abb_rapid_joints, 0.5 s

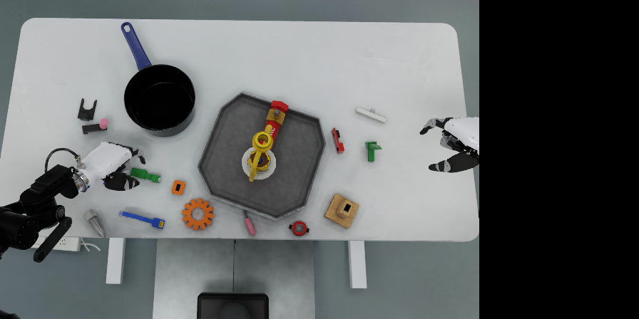R joints 66 -73 8 67 -70 28 24, 421 -390 150, -13 70 -71, 98 18 0, 65, tips -52 95 196, -53 190 182, -64 128 153, -84 130 144, -104 131 134. L joints -65 50 23 -82 66 14 -11, 395 238 -9, -17 -69 -70, 97 -23 -1, 43, tips 39 120 193, 43 187 194, 56 131 159, 76 135 150, 96 137 141. Camera 181 -6 993, 24 0 -97, 2 -100 0
T_ROB_R: MoveAbsJ [65.9,-73.3,7.8,67.4,-69.7,28.3,23.5], vmax, fine, tool0;
T_ROB_R: g_MoveTo 65.2;
T_ROB_R: Set_thumb [-52.2,94.8,195.9];
T_ROB_R: Set_index [-52.8,190.4,182.4];
T_ROB_R: Set_middle [-63.5,128.3,152.7];
T_ROB_R: Set_ring [-84.0,130.5,144.2];
T_ROB_R: Set_little [-103.6,130.9,133.8];
T_ROB_L: MoveAbsJ [-65.4,50.4,23.0,-82.0,65.7,13.9,-10.9], vmax, fine, tool0;
T_ROB_L: g_MoveTo 42.8;
T_ROB_L: Set_thumb [38.6,119.8,193.2];
T_ROB_L: Set_index [42.8,186.8,193.5];
T_ROB_L: Set_middle [55.7,130.6,159.1];
T_ROB_L: Set_ring [75.7,134.5,150.2];
T_ROB_L: Set_little [95.6,137.5,140.9];

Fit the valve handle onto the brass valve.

T_ROB_R: MoveAbsJ [65.9,-73.3,7.7,67.1,-69.9,28.2,23.9], vmax, fine, tool0;
T_ROB_R: g_MoveTo 68.8;
T_ROB_R: Set_thumb [-52.3,95.6,196.0];
T_ROB_R: Set_index [-53.0,189.9,182.7];
T_ROB_L: MoveAbsJ [-63.0,47.7,23.2,-78.3,65.7,15.4,-12.6], vmax, fine, tool0;
T_ROB_L: g_MoveTo 40.2;
T_ROB_L: Set_thumb [38.6,119.7,193.2];
